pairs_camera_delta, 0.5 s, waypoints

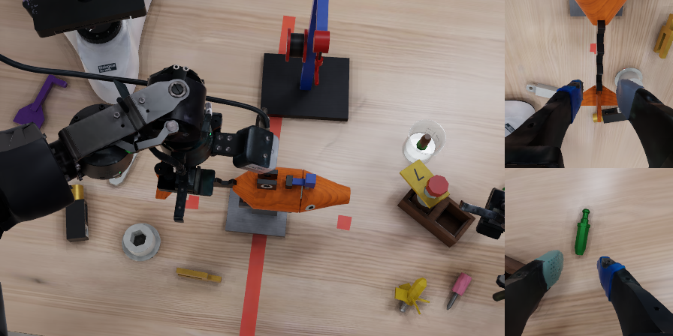R 349 53 880, 18 -22 96, 94 32 -10, 33. L -68 5 811, 3 32 95, -11 94 -31, 29. Camera 910, 0 -32 -95

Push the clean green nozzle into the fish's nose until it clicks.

R: position x=+4 y=-3 z=+46 rotation rx=-0.4 ry=+0.0 rz=+0.6 grip=+1 | L: position x=+8 y=+12 z=+27 rotation rx=-0.7 ry=+0.7 rz=-1.3 grip=+1
